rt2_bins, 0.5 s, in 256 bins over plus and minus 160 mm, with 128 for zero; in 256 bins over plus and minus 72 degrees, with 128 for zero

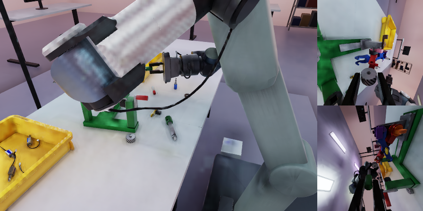R 258 -54 199, 86 51 -3, -13 16 -98, 16. L 371 65 178, 18 -74 -65, 12 -64 76, 36. Camera -87 676 538, 33 -77 -54, -92 -39 -1

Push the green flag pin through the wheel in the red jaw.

0 145 154 130 160 141 120 255 128 128 128 128 128 128 255
